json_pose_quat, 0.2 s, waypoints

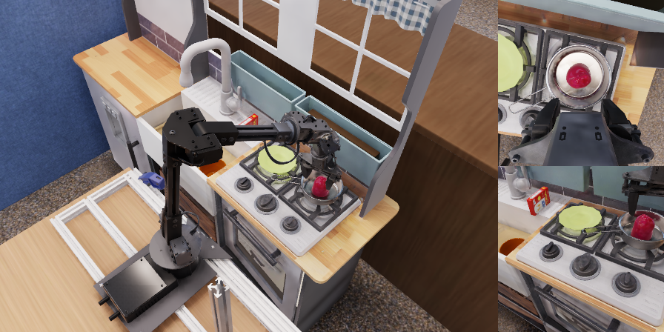R 327 -83 104, 16 1 -99, 21 -98 3, 49. Camera -178 -424 825, 43 49 -76, 75 -66 0
{"arm": {"position": [0.327, -0.083, 0.104], "rotation": [0.006, 0.991, 0.109, 0.079], "gripper": 0.049}}

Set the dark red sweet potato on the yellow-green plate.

{"arm": {"position": [0.336, -0.078, 0.102], "rotation": [0.002, 0.991, 0.102, 0.082], "gripper": 0.050}}
